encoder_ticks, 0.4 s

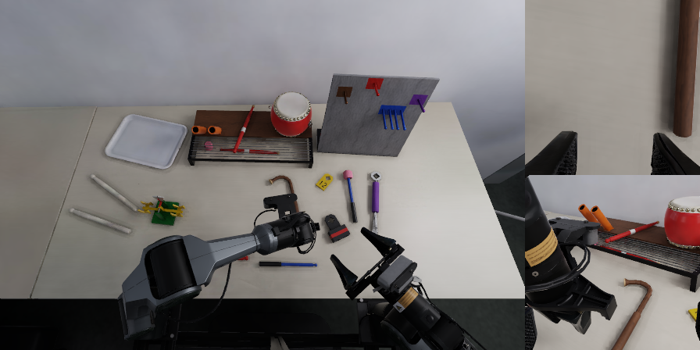R joints 43 0 -1 -10 15 13, 145 -190 201, 77 62 -17, 62 -78 -5, 95. L joints -66 116 -82 14 59 -82, 214 -43 76, 24 6 -97, 17 -99 -2, 41. Camera 0 0 850, 45 3 -89, 2 -100 -2
2533,2053,2041,1939,2223,2190,95,1299,3373,1110,2210,2716,1111,41

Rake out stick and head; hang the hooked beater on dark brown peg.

2533,2053,2041,1939,2223,2190,95,1309,3461,1007,2207,2729,1124,40
